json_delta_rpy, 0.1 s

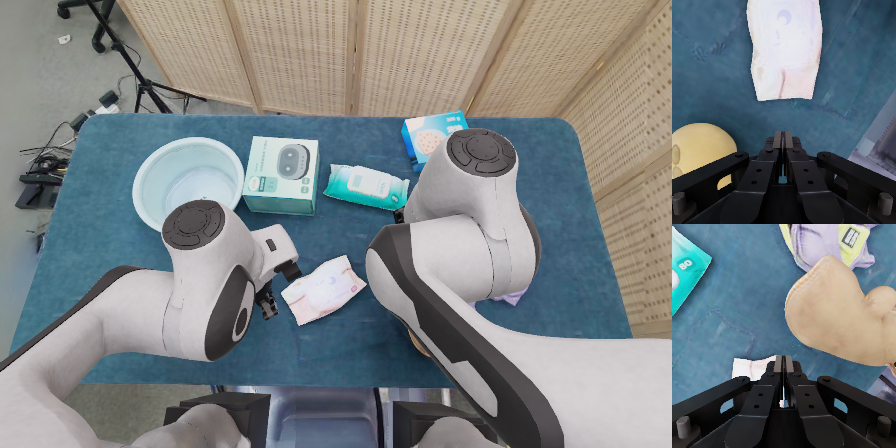R 360 -133 213, -1 2 -100, -84 -54 0, 1. L 274 132 156, -6 -8 -99, -84 -54 9, 1. Camera 155 -3 853, 37 1 -93, 5 -100 0

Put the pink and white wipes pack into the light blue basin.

{"right": {"position": {"x": 1.9, "y": 7.7, "z": -7.3}, "grip": 0.00}, "left": {"position": {"x": 0.2, "y": 0.4, "z": 0.3}, "rotation": {"roll": 0.3, "pitch": 0.0, "yaw": 0.0}, "grip": 0.00}}
